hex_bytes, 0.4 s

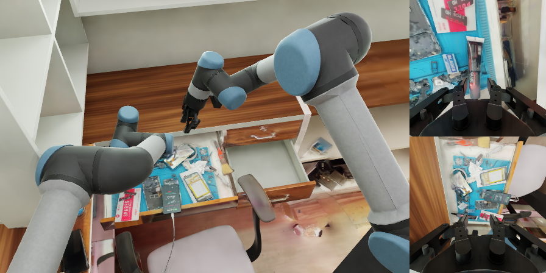R -70 930 841, -32 94 -8, 25 0 -97, 46. L -345 1185 871, -22 97 1, -97 -22 2, 42. Camera 1431, 0 77 64, 100 0 0

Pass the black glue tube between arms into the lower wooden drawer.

8008008008008008007658197D2853800800800812
